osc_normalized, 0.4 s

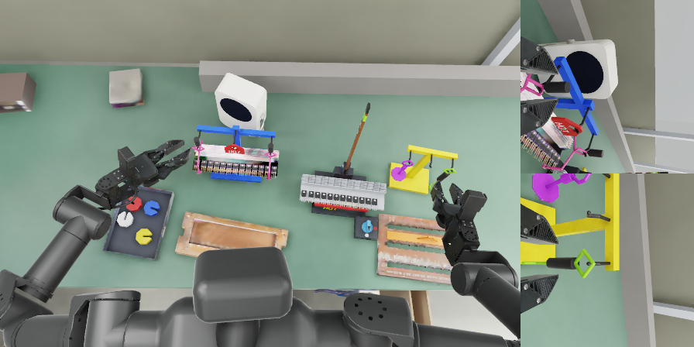R 426 -592 165, 85 -17 -49, -19 -98 1, 37. L 513 184 223, 64 -74 -20, -76 -66 2, 31. Camera 0 -30 1278, 38 -1 -92, 1 -100 1

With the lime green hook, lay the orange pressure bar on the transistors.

[0.157, -0.023, -0.094, 0.002, -0.031, -0.030, 0.31, 0.000, 0.000, 0.000, 0.000, 0.000, 0.000, 0.41]
